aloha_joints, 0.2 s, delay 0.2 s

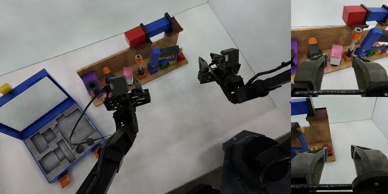R joints -17 16 65 -2 -61 2, 377 -385 141, 91 -23 -35, -26 -97 -3, 43. L joints -47 25 25 -40 -29 16, 432 -70 163, 80 -40 -44, -38 -92 14, 48. Camera 153 15 763, 31 -17 -94, -51 -86 -1
[-0.823, 0.444, 0.428, -0.691, -0.499, 0.284, 0.71, -0.293, 0.271, 1.131, -0.030, -1.067, 0.037, 0.64]

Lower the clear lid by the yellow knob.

[-0.762, 0.366, 0.474, -0.619, -0.446, 0.240, 0.71, -0.293, 0.271, 1.131, -0.030, -1.067, 0.037, 0.64]
